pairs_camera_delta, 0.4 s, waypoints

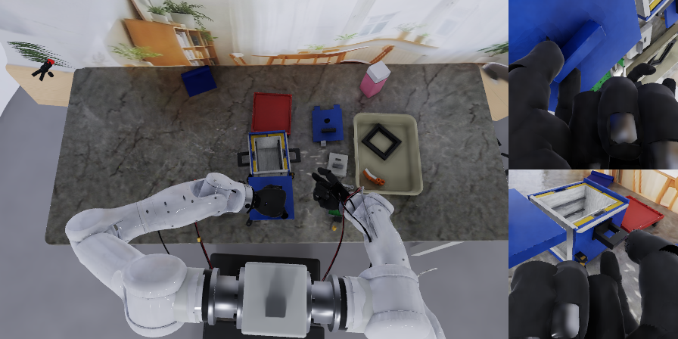R 199 9 1197, -33 -88 33, 42 -45 -79, 18, tips -6 -130 209, 0 -149 196, -25 -123 111, 3 -113 108, 6 -116 93. L 55 109 1182, 2 34 94, 100 -2 -1, 9, tips 25 145 192, 31 157 180, -4 137 98, 19 125 96, 23 129 78. Camera 1277, 0 -34 -94

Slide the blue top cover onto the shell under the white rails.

R: grip=+3 thumb thumb_x=+0 thumb_y=+0 thumb_z=+0 | L: position x=-2 y=-14 z=+5 rotation rx=+0.4 ry=+0.4 rz=+0.8 grip=-9 thumb thumb_x=+0 thumb_y=+0 thumb_z=+0 middle middle_x=+0 middle_y=+0 middle_z=+0
